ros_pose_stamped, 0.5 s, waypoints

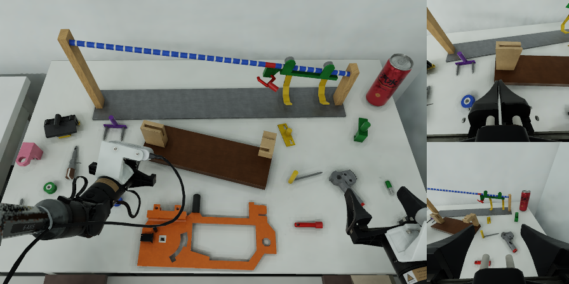R 187 -276 187, 96 9 -27, 7 -99 -9, 88. L 326 186 54, 80 -18 -57, -22 -98 0, 0. Camera -4 -7 705, 50 2 -87, 1 -100 -1
right_pose: {position: {x: 0.1875, y: -0.2760, z: 0.1867}, orientation: {x: -0.797, y: 0.000, z: -0.602, w: 0.054}}
right_gripper: {position: 0.0884}
left_pose: {position: {x: 0.3265, y: 0.1857, z: 0.0541}, orientation: {x: 0.880, y: -0.097, z: 0.462, w: 0.053}}
left_gripper: {position: 0.0000}

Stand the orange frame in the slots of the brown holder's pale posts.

right_pose: {position: {x: 0.2231, y: -0.2324, z: 0.2198}, orientation: {x: -0.843, y: -0.129, z: -0.520, w: 0.049}}
right_gripper: {position: 0.0298}
left_pose: {position: {x: 0.2981, y: 0.1451, z: 0.0533}, orientation: {x: 0.931, y: -0.087, z: 0.337, w: 0.106}}
left_gripper: {position: 0.0300}
